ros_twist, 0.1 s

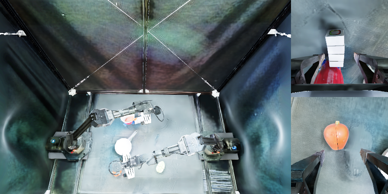R -152 140 51, -15 54 -83, 96 28 1, 64. L 185 22 51, -7 22 -97, -96 -28 0, 64. Camera -226 7 1235, 45 -1 -89, 0 -100 2

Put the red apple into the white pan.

right_twist: {linear: {x: -0.002, y: 0.000, z: -0.003}, angular: {x: 0.02, y: -0.02, z: 0.02}}
right_gripper: {position: 0.064}
left_twist: {linear: {x: 0.003, y: 0.001, z: -0.007}, angular: {x: 0.00, y: 0.00, z: 0.00}}
left_gripper: {position: 0.064}
